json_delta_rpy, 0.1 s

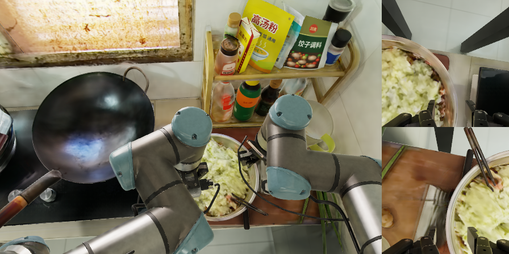R 380 -238 161, 1 0 -100, -14 99 -1, 48. L 327 -2 177, -8 13 -99, -14 98 14, 48. Camera 134 -28 911, 45 -2 -90, -5 -100 0

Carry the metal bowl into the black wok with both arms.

{"right": {"position": {"x": 0.0, "y": 0.0, "z": -2.9}, "rotation": {"roll": 0.1, "pitch": 0.0, "yaw": 0.0}, "grip": 0.50}, "left": {"position": {"x": 2.3, "y": 2.5, "z": -4.1}, "rotation": {"roll": -1.6, "pitch": 1.4, "yaw": 0.1}, "grip": 0.50}}
